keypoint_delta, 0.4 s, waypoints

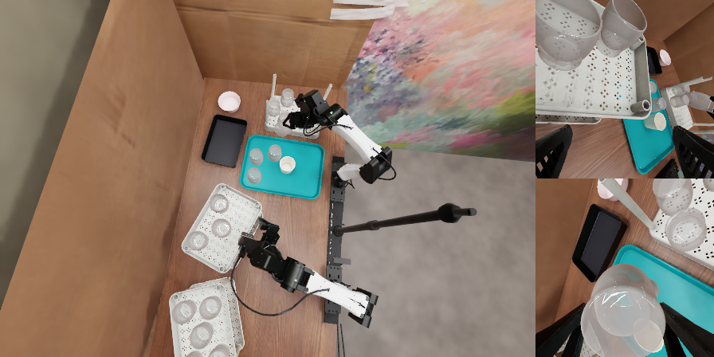R 102 1053 543, -62 76 18, 77 56 30, 60. L -38 968 75, -41 60 69, 40 -56 73, 90. Camera 1310, 0 96 27, 100 0 0

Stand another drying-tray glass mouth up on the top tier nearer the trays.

R492502361467400461388419447 L516477520538454519593518552
